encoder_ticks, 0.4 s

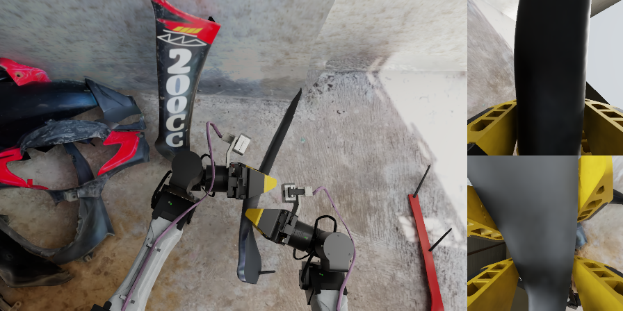R joints -3 92 54 41 -70 89, 398 -92 291, 39 92 2, 7 -1 -100, 67. L joints -23 129 111 15 70 -72, 468 -131 305, -4 -100 -2, -27 -1 96, 73. Camera 342 -23 1026, 24 -5 -97, -1 -100 5
2017,3099,2663,2515,1257,3058,67,1790,3517,3314,2223,2839,1233,73

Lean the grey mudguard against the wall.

2017,3100,2666,2510,1257,3058,27,1788,3515,3307,2226,2837,1234,38
